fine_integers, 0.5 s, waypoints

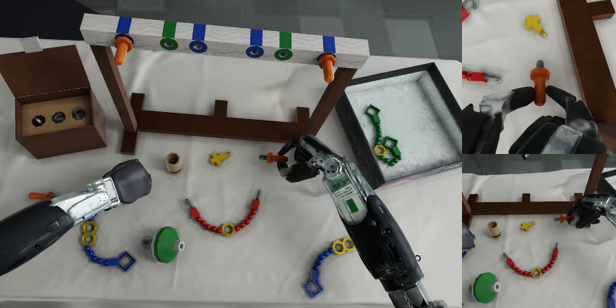R 454 -153 61, 15 60 -79, 97 -24 1, 12, tips 9 21 126, 9 67 142, -2 35 87, -18 32 83, -36 29 82. L 397 164 10, 28 14 -95, 46 -89 0, 7, tips -8 18 126, -4 58 142, 4 34 85, 21 31 80, 37 31 78. Camera 154 1 757, 40 -7 -91, -1 -100 7
45432,-15350,6065,-20760,-16348,-7255,1203,891,2123,12611,873,6663,14236,-191,3546,8652,-1843,3177,8327,-3581,2945,8197,39742,16380,1032,-29435,-7159,-4826,720,-783,1771,12587,-407,5815,14161,443,3352,8469,2064,3112,8046,3709,3115,7774

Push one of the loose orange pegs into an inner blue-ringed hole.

44582,-11723,14334,-19216,-24164,-9021,0,893,2081,12617,873,6672,14238,-191,3546,8652,-1843,3177,8327,-3580,2946,8191,40241,11303,1198,-27653,-11332,-4634,0,-783,1771,12587,-408,5827,14164,440,3355,8460,2064,3112,8045,3707,3116,7769
